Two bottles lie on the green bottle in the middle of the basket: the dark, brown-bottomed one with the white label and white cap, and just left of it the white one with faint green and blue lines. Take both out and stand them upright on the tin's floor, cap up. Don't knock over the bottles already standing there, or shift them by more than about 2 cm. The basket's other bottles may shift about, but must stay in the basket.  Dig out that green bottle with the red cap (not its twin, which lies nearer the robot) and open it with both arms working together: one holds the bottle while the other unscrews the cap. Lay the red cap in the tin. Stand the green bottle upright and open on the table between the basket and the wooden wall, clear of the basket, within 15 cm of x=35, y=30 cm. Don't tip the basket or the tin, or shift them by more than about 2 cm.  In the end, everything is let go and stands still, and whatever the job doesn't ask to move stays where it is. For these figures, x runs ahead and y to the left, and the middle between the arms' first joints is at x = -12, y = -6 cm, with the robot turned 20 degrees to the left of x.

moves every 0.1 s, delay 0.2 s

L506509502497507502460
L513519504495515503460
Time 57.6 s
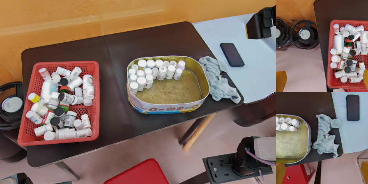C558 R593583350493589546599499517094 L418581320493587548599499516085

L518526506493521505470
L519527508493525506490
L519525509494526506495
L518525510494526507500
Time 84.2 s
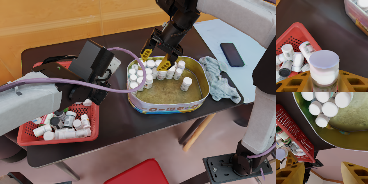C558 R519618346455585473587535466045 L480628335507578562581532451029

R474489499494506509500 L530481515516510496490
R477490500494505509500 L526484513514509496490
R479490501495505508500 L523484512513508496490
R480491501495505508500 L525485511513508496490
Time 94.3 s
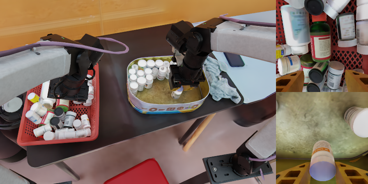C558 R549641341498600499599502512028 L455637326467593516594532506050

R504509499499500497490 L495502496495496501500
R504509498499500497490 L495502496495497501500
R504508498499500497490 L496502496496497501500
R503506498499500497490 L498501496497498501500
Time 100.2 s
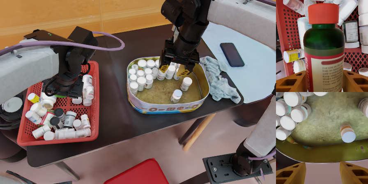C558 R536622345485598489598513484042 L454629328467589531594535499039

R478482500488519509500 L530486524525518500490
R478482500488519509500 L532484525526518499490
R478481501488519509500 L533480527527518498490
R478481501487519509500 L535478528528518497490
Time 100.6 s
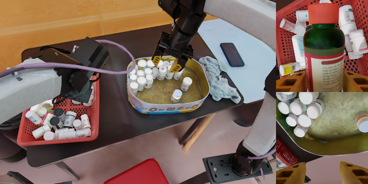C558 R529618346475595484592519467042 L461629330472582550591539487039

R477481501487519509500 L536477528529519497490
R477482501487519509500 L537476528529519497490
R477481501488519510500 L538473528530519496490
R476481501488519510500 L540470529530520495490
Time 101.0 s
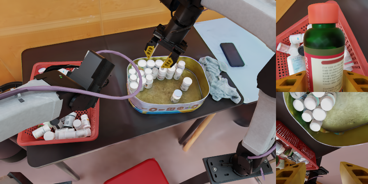C558 R522613347464591481583522449042 L468630334482570569587544478039

R475480503489518510500 L541468528531520495490
R473480504489518511500 L542465528531520494490
R479485504492513509500 L535467522525515493490
R480486503492512508500 L534469520523515493490
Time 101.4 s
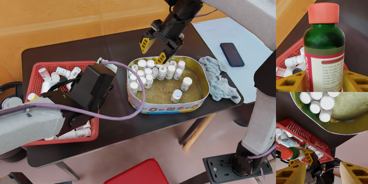C558 R517609347454587480571522433042 L476630339495555584581551472039

R480485503493511508500 L534471517521516493490
R479485504494511508500 L534475515520516494490
R482487502496507507500 L529476512516514494490
R483488502496506507500 L528474510516513493490
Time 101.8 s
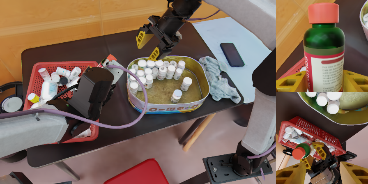C558 R513607349448583480561520424042 L481628343504542591578556471039

R485488502497505507500 L526473509515512493490
R485488502497505506500 L525477508515512493490
R485488502497505506500 L525479507514512494490
R484488501497505506500 L524478507514512494490
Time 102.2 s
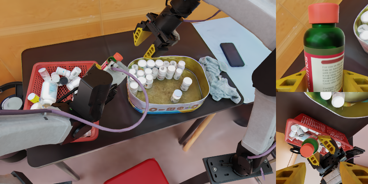C558 R511605349445581481556519419042 L484627345511535593576558470039

R484488501497505507500 L524476507514511493490
R487490501498503506500 L520476505512510493490
R490491501499502505500 L517477503510508493490
R492492500499500504500 L514479502509507493490
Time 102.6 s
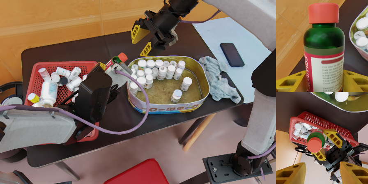C558 R508604350442579483551519416042 L487627347516529594574560469039

R493492499499500504500 L513480501508506493490
R493492499500499504500 L512482501507505494490
R493493499500499504500 L512483501506505494490
R494494499500499503500 L510485501505504495490
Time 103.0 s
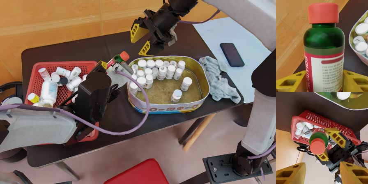C558 R508604350441579483549518415042 L488625347518527595574560469039

R495495499 L508487501504503496490
R497498500 L505490501503502497490
L504493501502501498490
L502495500
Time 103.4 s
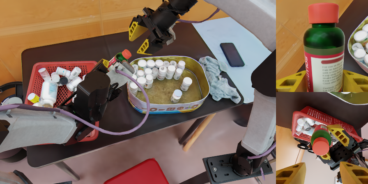C558 R506602350439577482550520416042 L490623347522523595575558469039

L501497500
L501498501
L500498501
L500498501
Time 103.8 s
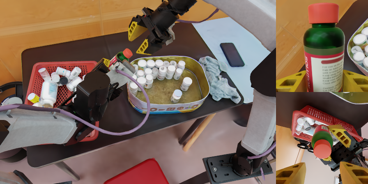C558 R506602350439577482550520415042 L491622347523522595575558469039

L500498501
L500498501
L500498501
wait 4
R496505499
R493510499500500501500
R491513498
R491515498
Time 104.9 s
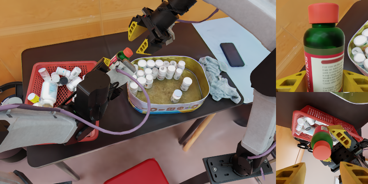C558 R505602350438577482550520416042 L491621348523521595575558469039

R492511498
R493509499
R494511499
R494512499
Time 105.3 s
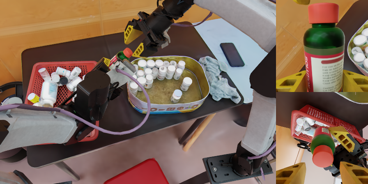C558 R502606349438576482550521416042 L491622347523522595575558469039

R495511499
R496510499
R498508499
R500508500
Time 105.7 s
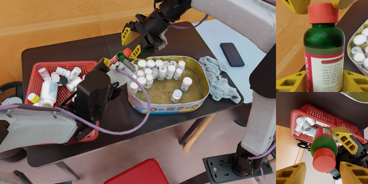C558 R501607349437576482550521416042 L491622347523522595575558469039

R501508499
R501508499
R501508499
R501505499
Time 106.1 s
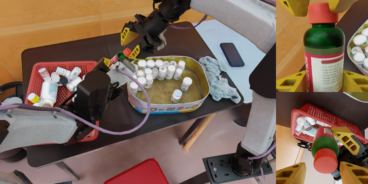C558 R501607349437576482549521416042 L491622347523522595575558469039

R500503500
hold
hold
hold
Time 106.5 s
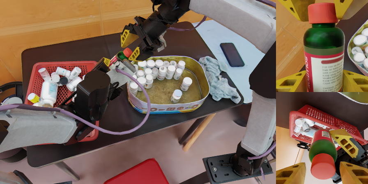C558 R501608349438576482550520416042 L491622347523522595575558469039

R501501500500500500469
R501500500500500500469
R501500500500500500483
R501499500500500500486
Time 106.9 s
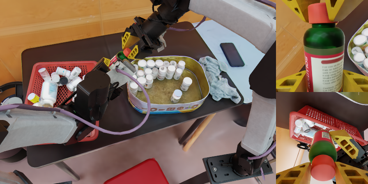C558 R501609349438576482549520415026 L491622347522522595575558469039

R501499500500500500486
R501499500500500500486
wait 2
R500499500514483504490
R500499500529465508490
R500499500541450512490
R501499500548442513490
